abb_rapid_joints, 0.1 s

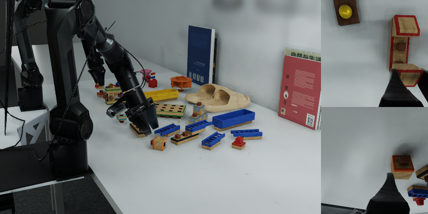R joints 35 88 -40 -35 53 -70, 245 -253 59, 31 -38 -87, 78 63 0, 47. L joints 8 84 -46 -3 42 3, 285 333 65, 23 1 -97, 9 -100 1, 31. Camera -200 -1169 451, 44 84 -30, 89 -46 1
T_ROB_R: MoveAbsJ [35.4,87.5,-40.1,-34.7,53.1,-69.5], vmax, fine, tool0;
T_ROB_R: g_MoveTo 47.4;
T_ROB_L: MoveAbsJ [8.1,84.1,-45.6,-3.0,41.6,3.1], vmax, fine, tool0;
T_ROB_L: g_MoveTo 30.6;

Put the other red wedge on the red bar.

T_ROB_R: g_MoveTo 47.7;
T_ROB_L: MoveAbsJ [8.0,83.7,-45.3,-2.9,39.7,3.5], vmax, fine, tool0;
T_ROB_L: g_MoveTo 0.0;
